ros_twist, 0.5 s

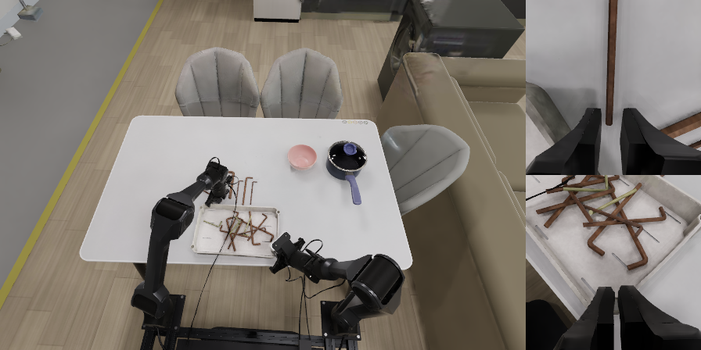R 203 -80 54, 48 50 -72, 72 -69 0, 2. L 425 157 15, 6 8 -100, 86 -52 1, 15. Camera -140 -42 1045, 56 2 -83, 4 -100 0

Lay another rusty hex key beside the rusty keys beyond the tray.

right_twist: {linear: {x: 0.000, y: 0.000, z: 0.000}, angular: {x: 0.00, y: 0.00, z: 0.00}}
right_gripper: {position: 0.003}
left_twist: {linear: {x: 0.004, y: -0.003, z: 0.004}, angular: {x: -0.01, y: -0.04, z: -0.01}}
left_gripper: {position: 0.013}
